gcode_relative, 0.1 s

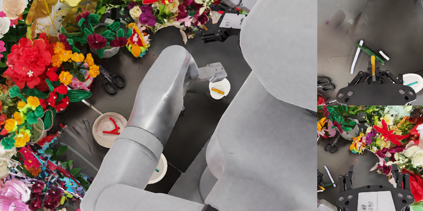R 268 -226 229, 82 11 -56, 15 -99 3, 70. L 237 -47 66, 0 -3 -100, -88 47 -1, 5. Camera 63 261 1249, 17 -23 -96, -81 -59 0

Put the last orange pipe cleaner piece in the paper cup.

T2 G91 G1 X-6.4 Y-12.7 Z2.3 A-0.4 B-0.1 C0.0 S2.0
